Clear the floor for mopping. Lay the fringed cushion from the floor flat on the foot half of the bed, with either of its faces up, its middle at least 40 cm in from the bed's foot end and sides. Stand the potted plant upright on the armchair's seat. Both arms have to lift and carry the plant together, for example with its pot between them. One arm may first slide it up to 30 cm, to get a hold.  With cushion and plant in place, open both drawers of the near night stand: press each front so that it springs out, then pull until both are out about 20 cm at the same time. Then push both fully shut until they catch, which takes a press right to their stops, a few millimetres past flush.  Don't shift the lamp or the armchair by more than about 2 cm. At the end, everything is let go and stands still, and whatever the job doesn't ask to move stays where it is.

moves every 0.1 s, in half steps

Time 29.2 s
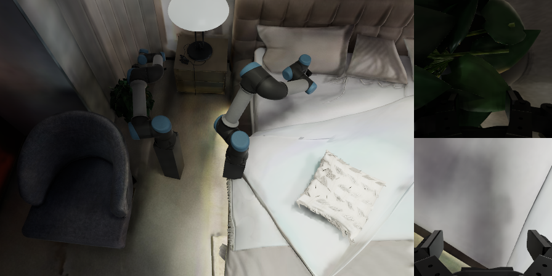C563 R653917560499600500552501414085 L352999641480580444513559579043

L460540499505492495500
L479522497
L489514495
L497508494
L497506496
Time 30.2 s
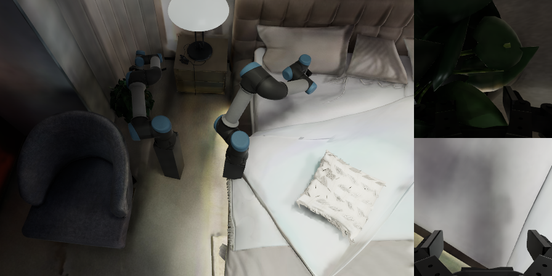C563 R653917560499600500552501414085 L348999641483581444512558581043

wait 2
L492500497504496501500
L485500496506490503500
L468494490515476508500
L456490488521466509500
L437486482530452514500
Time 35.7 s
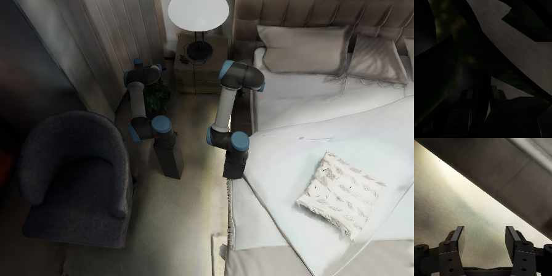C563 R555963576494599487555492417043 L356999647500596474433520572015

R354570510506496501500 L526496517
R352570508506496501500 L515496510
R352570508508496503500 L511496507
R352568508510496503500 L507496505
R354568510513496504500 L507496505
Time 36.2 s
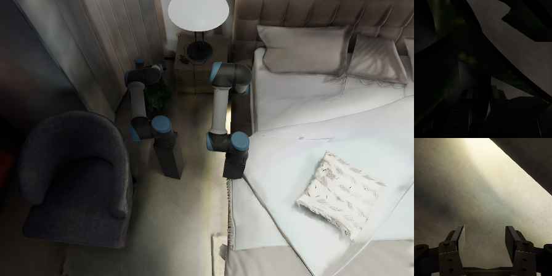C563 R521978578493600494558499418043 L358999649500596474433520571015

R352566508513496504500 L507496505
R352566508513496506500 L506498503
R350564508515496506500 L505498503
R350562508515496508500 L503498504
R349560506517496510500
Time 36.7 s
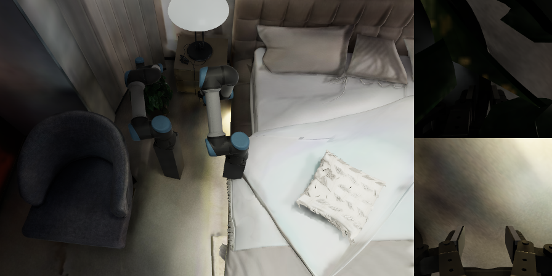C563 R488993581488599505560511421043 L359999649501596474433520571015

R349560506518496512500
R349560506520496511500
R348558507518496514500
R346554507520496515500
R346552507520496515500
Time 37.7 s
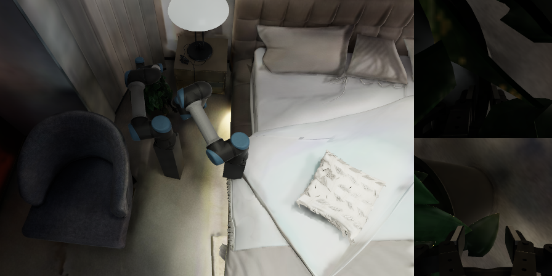C563 R420999586464587534557550434043 L359999649501597474433520571015

R396528506514496514500
R432518501509498509500
R450514501507498507500
R477508497
R488506498
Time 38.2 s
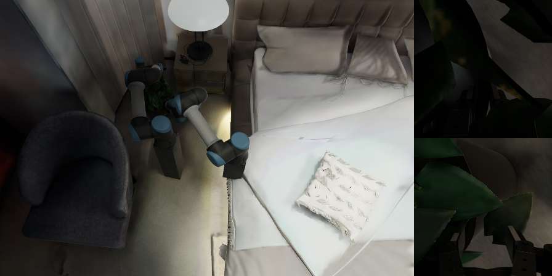C563 R407999587458582539554557438043 L359999649501597474433520571015

R497502496
R497502496
R497502494
R497502496
R499502496
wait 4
R496500503498500498500 L500500500500504502490
R495500507494500497500 L500500500500508502490
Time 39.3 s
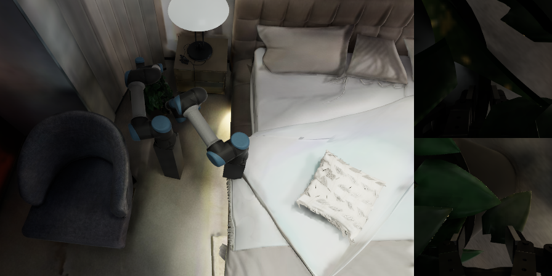C563 R406999587458583538554556438043 L359999649500597474433519572015

R490498515485502494500 L500498498500514500490
R485492522481502491500 L500498498500516498490
R480484533474504487500 L500498498500518500490
R479480535470504486500 L500498498500516500490
R477480537466506487500 L500498498500510500490
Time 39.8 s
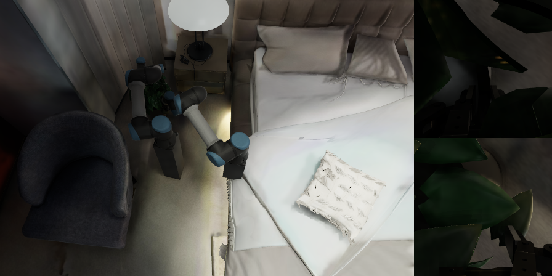C563 R403999590467592521557537427043 L359999649497597475442519579016

R479482537468506486500
R479506535472506490500
R480534529479504491500
R483554521487502496500
R486554514
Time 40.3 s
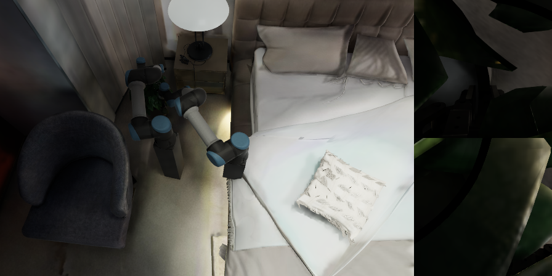C563 R398999596475597505557519420043 L359999649497597475443519580016

R489550506
R488548504
R490542503
R490536503
R494520501
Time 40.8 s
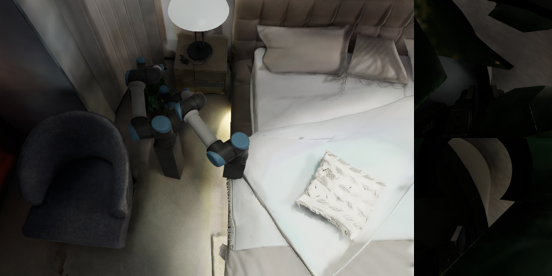C563 R396999597475597505557519420043 L359999649497597475443519580016

R498508500
hold
hold
hold
R499498504500502500489
R497498506500502500489
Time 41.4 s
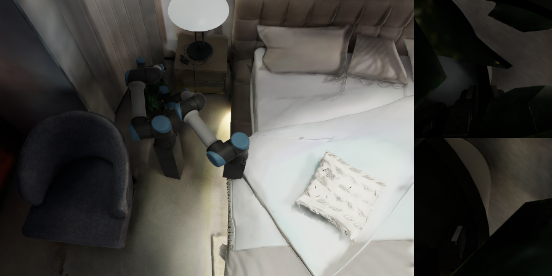C563 R395999597475597505557519420037 L359999649497597475443519580016

R497498505500500500480
R500500500500500500489
R500500500500500500486
R500498500500500500495
R498496502500500500493
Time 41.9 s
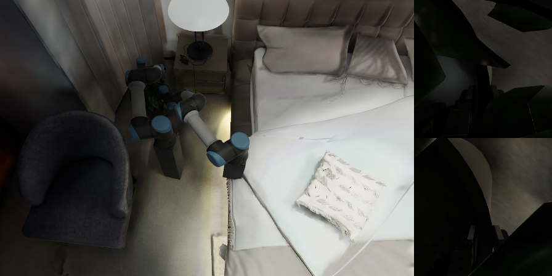C563 R395999598475597505557519420017 L359999649497597475443519580016

hold
R500498500500500500484
R502498500500500500484
R502498500500500500484
hold
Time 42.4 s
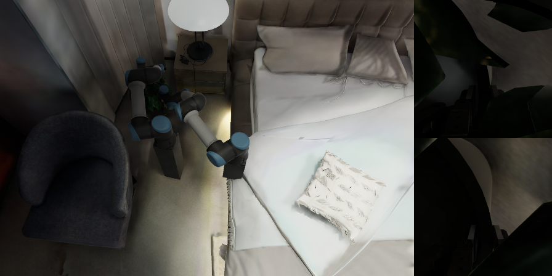C563 R395999598475597505557519420016 L359999649497597474443520580016

R500490500 L500492502
R502482500 L500484502
R504464499 L502466502
R506448499 L506452501
R512428496 L514432500
R517418494500504500490 L522420501502502502490
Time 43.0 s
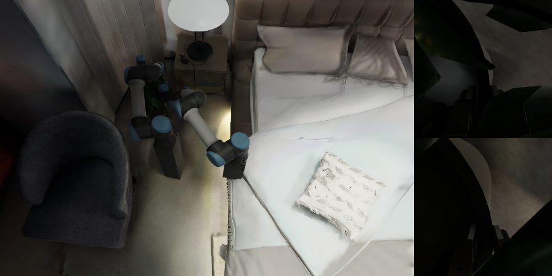C563 R397999596475597505557518420016 L361999647497596473443520580016

R531402488500506500490 L538406497502506502490
R538394483502508502490 L550398493502508502490
R551386475502510502490 L565392485504508499490
R554384470502512502490 L572388482504510499490
R560384464500512500490 L580390477504512501490
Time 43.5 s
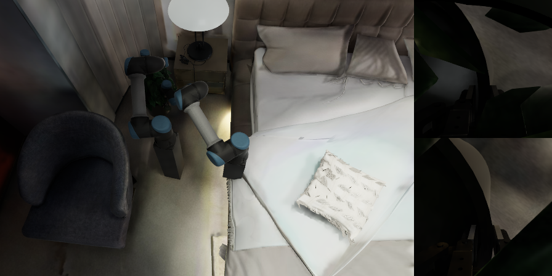C563 R407999588475597506551518416016 L374999642496596474449520583016

R561388459502512500490 L581394475502512502490
R562392455502514500490 L585400470502512502490
R562396453502516502490 L586404468502512500490
R562400449500516502490 L588406466504514499490
R563402447502516502490 L588408464504514499490
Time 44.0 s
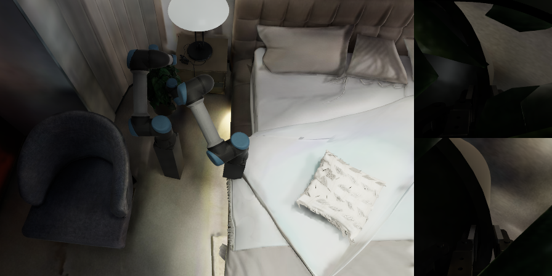C563 R421982576476597509542518411016 L394980633493596474458520588016

R563404443502518500490 L591410459504516501490
R561406441502518500490 L591412457502516502490
R560410437500518500490 L591416453502516500490
R560412437500518502490 L590418451502516500490
R560416433500518502490 L594420449502518500490
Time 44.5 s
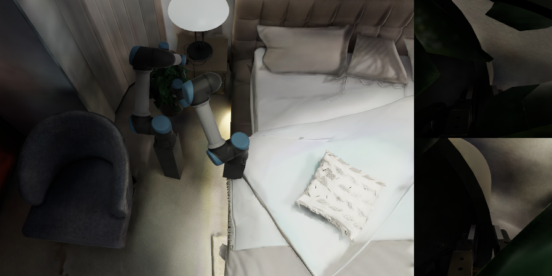C563 R434963561478597512530519406016 L415961621489596476470520593016

R557418432500518500490 L594422447502518500490
R555420430502518500490 L593426443502518500490
R554422426502520500490 L593426439502516500490
R554424424502520500490 L592430437502518502490
R552426422500520500490 L592432435502518500490
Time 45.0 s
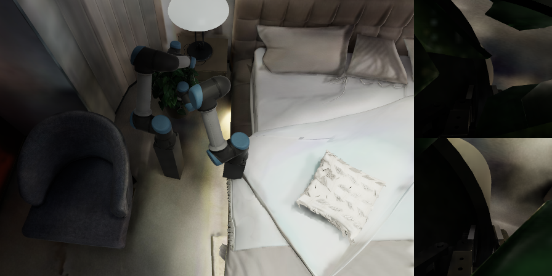C563 R447946544480597516516519403016 L437944606486596478484520597016

R550430421500520500490 L591434431502518500490
R547432419500520502490 L591436427502518500490
R547434417500518502490 L589438425502518500490
R545434415500518502490 L588440423502518500490
R543436413502518500490 L588442419500518500490
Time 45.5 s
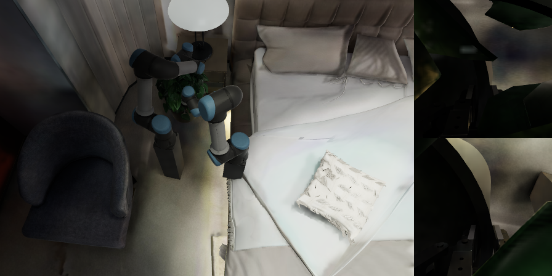C563 R458932526482597518501519402016 L457930588483597481499519598016

R542438411502520500490 L588444417500520500490
R542440411500520500490 L587446415500520500490
R540442412500520502490 L585446414502518500490
R540446410500518502490 L583448410502516500490
R538446408500518500490 L582448408500518500490
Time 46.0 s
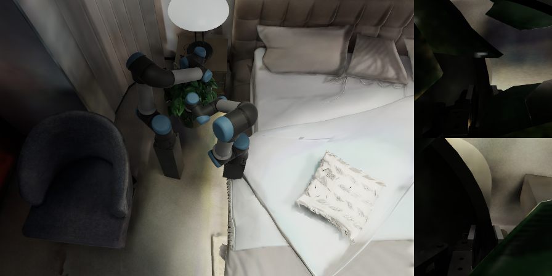C563 R468919506485597521486519403016 L476917568480597484513519597016

R538446406500516500490 L580450404500518500490
R535448404500516500490 L578452403500516500490
R535450400502514502490 L571454399502514500490
R535452398500514502490 L568454396500514500490
R533454390500512502490 L560456391500510500490
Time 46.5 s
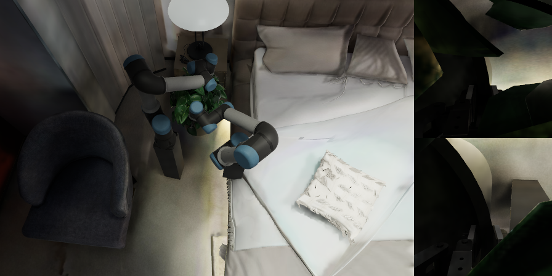C563 R476907484488597523474519405016 L492906544478597486526519595016

R531456387500508502490 L553458386500508500490
R527460385 L539464388
R525464386500498500490 L528468391502500500490
R520472396500494500490 L511476406500492500490
R516476407500492502490 L501480417500490500490
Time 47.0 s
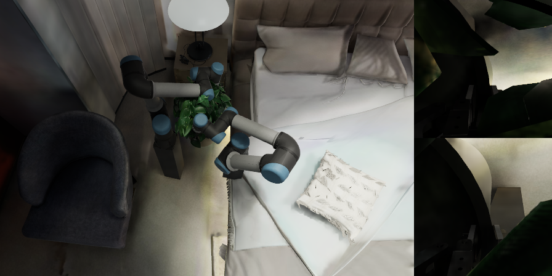C563 R483900457489597523475520405017 L499898518479597486525520595016

R510484428500490502490 L496488438500490500490
R506486439500490502490 L493492448502492500490
R502488457500492502490 L493496467502492502490
R500488468 L494498475500494502490
R498492484 L499500490
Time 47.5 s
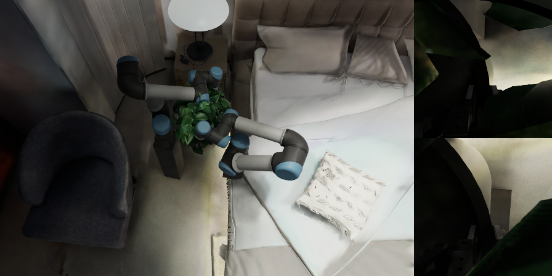C563 R485898448488597523479520404017 L497896509479597485521519596016

R497494492
R495494497
R495494497
R496494499
R496494499
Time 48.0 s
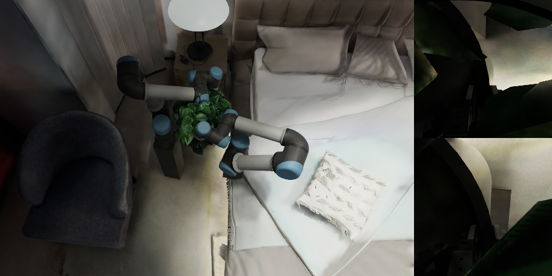C563 R485898448488597523479520404017 L497896509479597485520520596016

R496494499
R496494499
R496494499
R496494499
R496494499
R496494499
R496494499
R499494490498498502490 L497500496
R500492482498496502490 L496500488502496500490
R501490464498492502490 L490498471502492500490
R501488451500490502490 L486498459500488500490
R505488433500484502490 L476496443500484502490
R506488423500480502490 L471496433500482502490
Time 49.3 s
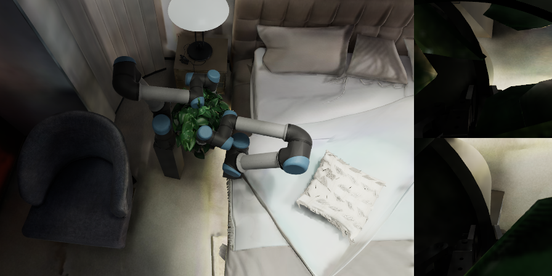C563 R486897438486597522487520403017 L494895500481597483513519597016

R508488410498476502490 L463496420502476502490
R509488406498474502490 L458496415500474500490
R513490403498472502490 L456498411500472500490
R514490407498472502490 L456498411500472502490
R512492414498474502490 L458500415500472502490
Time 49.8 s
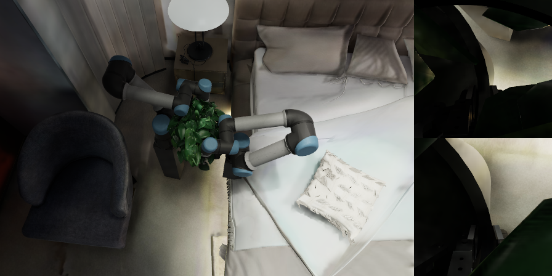C563 R490896418482597518507520402017 L484894480485597479493520598016

R513492417498476502490 L461502419500474502490
R514492423498476502490 L467502422500478502490
R516492425498478502490 L471502423502478502490
R515492429498478502490 L474502425502478502490
R515492431498480502490 L476502427500480502490
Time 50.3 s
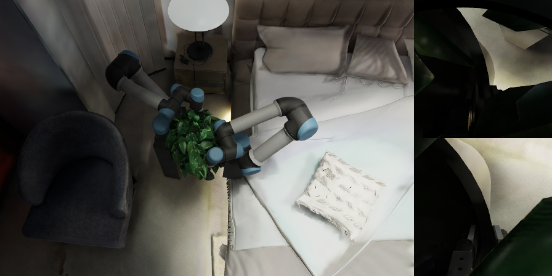C563 R494896402479597515525520405017 L477894462489597477475520595016

R515490433496480503490 L478502428500482502490
R515490433496482503490 L480502426500482502490
R515490431498482502490 L480500424502482502490
R515490431498482502490 L480500424502482502490
R511488432498482502490 L477498422500482502490
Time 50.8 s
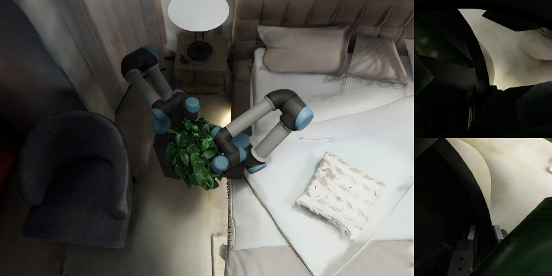C563 R498896387477597512539520410017 L473893445493597476462520590016

R509486430496484501490 L475498421500482502490
R504484429496484501490 L471494419500482502490
R500482429496482503490 L467492418502482502490
R494480428498482502490 L460490415500482502490
R490478427498482502490 L456488413500482502490
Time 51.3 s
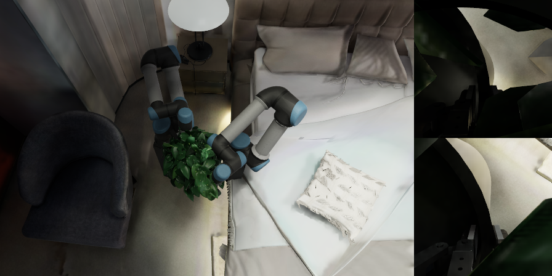C563 R498893373476597509550520416017 L466891426496597474449520584016

R482476426498482500490 L447484410500482502490
R478474424496482501490 L441482407502482502490
R465472422496480501490 L428480403502482502490
R459470419496480503490 L421476398500482502490
R446468419496480503490 L411474397500482502490
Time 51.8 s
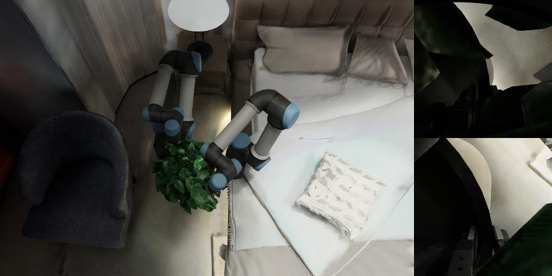C563 R491889357475597505562520424016 L452887405500597474437520575016

R441466419498482502490 L405472398500484502490
R429466425498484500490 L398472403500484502490
R423466428498484500490 L394472407500486502490
R418468432496486501490 L389474412500486502490
R414468435496486501490 L385474415500486502490
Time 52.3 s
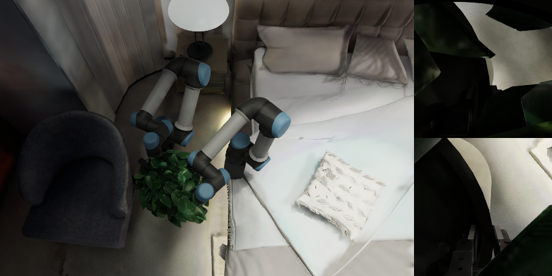C563 R475883341475597501571520433016 L430881384503597474428520567016

R409470438498488500490 L382474419500488502490
R405470440498486500490 L380474422500488502490
R401470443498488502490 L379476424500490502490
R400470445496488503490 L375478426500488502490
R398472447498488500490 L375480428500488502490
